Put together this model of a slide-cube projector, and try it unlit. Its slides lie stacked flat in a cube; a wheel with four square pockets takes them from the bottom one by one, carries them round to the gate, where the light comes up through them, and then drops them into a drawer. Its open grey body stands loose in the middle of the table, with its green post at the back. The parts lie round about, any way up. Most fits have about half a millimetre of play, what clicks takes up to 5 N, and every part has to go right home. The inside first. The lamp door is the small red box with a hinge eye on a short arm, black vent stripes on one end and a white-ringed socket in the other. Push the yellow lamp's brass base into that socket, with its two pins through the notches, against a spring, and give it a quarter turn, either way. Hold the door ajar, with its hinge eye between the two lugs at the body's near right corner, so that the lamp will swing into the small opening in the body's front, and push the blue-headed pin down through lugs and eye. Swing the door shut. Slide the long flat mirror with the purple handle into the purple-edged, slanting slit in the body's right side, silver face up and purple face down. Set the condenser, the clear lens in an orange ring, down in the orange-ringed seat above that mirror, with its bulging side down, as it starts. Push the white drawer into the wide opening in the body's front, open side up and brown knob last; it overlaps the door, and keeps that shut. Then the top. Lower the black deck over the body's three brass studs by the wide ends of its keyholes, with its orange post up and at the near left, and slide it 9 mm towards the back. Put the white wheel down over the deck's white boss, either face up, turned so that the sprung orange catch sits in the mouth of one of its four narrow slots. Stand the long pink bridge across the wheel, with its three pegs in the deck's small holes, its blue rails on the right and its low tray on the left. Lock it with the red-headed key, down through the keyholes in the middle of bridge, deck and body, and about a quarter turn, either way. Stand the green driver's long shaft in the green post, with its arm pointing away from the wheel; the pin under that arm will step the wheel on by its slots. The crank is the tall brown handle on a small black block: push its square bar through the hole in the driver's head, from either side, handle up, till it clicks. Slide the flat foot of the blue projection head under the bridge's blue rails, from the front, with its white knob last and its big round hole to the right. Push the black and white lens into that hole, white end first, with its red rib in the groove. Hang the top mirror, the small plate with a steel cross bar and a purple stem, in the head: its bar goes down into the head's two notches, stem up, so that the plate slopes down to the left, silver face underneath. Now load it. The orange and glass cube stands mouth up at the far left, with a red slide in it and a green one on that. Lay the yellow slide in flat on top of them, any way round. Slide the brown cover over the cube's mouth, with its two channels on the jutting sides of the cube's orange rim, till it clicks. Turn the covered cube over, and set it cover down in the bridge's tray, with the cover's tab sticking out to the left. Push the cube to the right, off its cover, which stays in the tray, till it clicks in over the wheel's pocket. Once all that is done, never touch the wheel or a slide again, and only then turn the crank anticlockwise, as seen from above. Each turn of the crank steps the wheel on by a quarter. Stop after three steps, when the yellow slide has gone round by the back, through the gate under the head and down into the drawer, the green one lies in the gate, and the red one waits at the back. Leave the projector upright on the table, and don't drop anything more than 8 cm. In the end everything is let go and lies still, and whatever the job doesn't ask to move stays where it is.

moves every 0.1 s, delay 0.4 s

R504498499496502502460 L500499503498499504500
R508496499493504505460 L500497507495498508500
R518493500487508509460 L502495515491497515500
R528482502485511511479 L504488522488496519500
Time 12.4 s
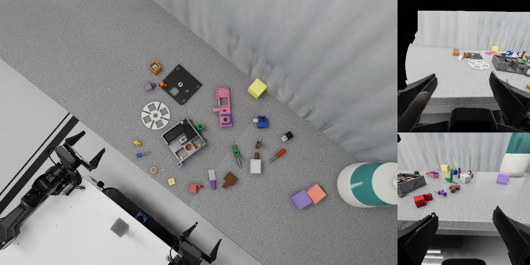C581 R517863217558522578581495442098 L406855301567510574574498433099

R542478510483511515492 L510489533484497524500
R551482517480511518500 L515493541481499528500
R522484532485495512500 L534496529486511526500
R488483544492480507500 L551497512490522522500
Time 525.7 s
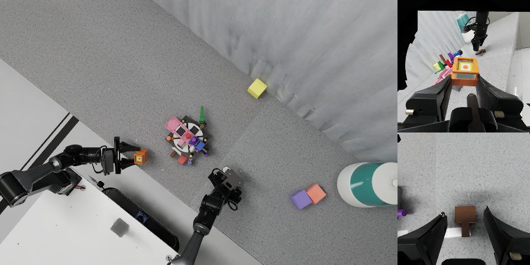C581 R539868264536583543575501433064 L453847285599511503497552415043

R502509503
R503513504
R504515504
R503513503
R503510502
R503508501
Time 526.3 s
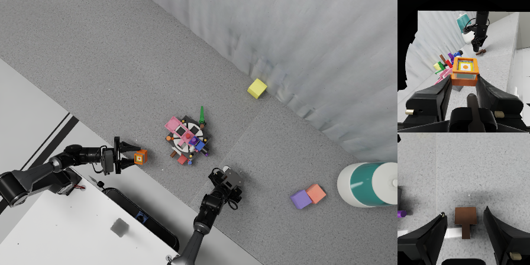C581 R540870265536583543575501434064 L453847285599511503497552415043

R503506500
R502504499
R502502498
R502501498
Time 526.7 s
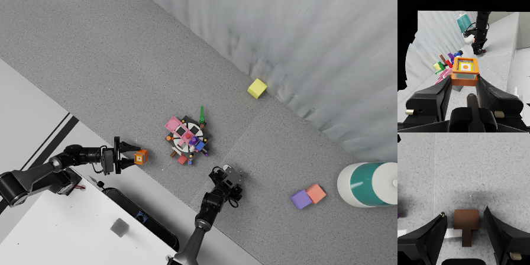C581 R540873267536583543576501435064 L453847285599511503497552415043

R502501498
R502501498
R501500498
hold
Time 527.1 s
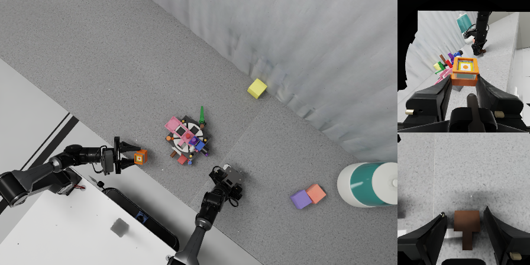C581 R540874267536583543576501435064 L453847285599511503497552415043

hold
hold
R500500499499500500460
R500500499499500500460
R500500499500500500460
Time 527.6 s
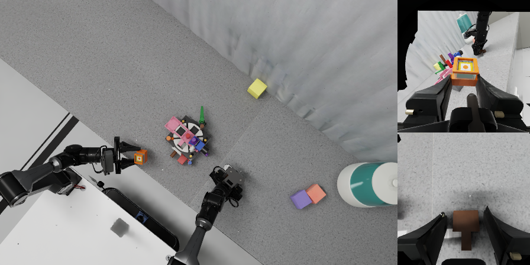C581 R541874267536583543575501434064 L453847285599511503497552415043

R500500499500500500460
R500500500500500500460
R500500500500500500460
hold
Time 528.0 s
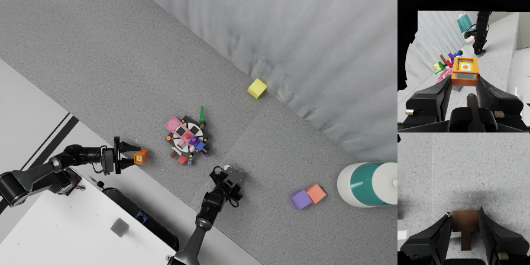C581 R541874267536583543575501434045 L453847285599511503497552415043

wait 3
R498489499
R497479498499499500490
R481472502496487497490
R466468508495476495490
R451470511493465493490
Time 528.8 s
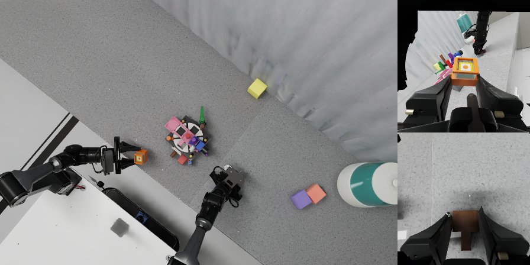C581 R541874266536583542575501434045 L453847285599511503497552415043

R443473513492459492490
R441475512493456491490
R440476512494455491490
R440477512496455491490
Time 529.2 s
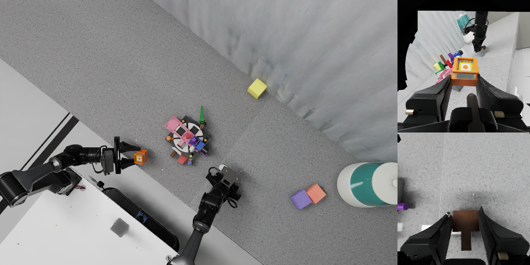C581 R533866267531584544586494450045 L453847285599511503497552415043

R441477512497455491490
R441477512499455491490
R441477512500455492490
R441478511502455492490
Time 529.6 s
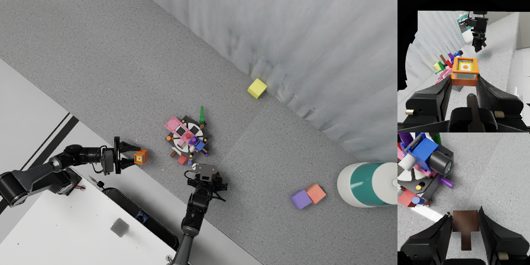C581 R515859271517586549598482499045 L453847285599511503497552415043

R441478511504454492490
R440478510506454492490
R440478510507455493490
R440478509508455494490
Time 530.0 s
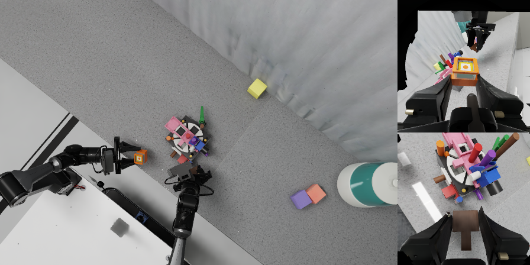C581 R497853275500586551584472546045 L453847285599511503497552415043

R440478509509455494490
R442481508509459495490
R445484507509462497490
R452490506506473500490
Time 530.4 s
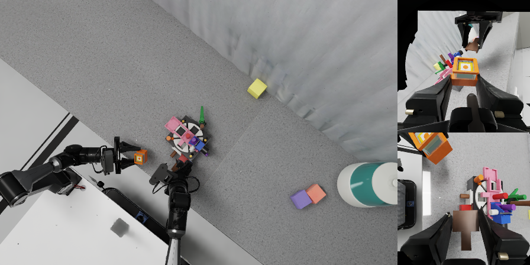C581 R480846278483583553548460578045 L453847285599511503497552415043

R457495505504482502490
R468497503502491504490
R478497502501495505490
R485496503501498505490
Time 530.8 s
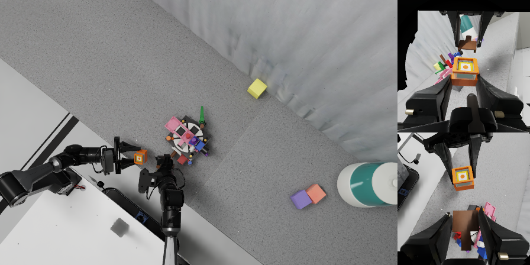C581 R465841280469581550508449586045 L453847285599511503497552415043

R487496503500499505490
R488496503500499505490
R488496503500499505490
R490496502500499505490
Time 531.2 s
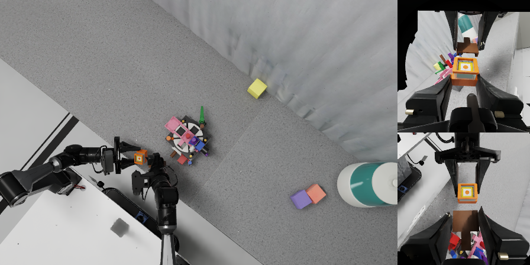C581 R460841280466581549501449586045 L453847285599511503497552415043

R493497501500500504490
R496498500
R499499500
hold
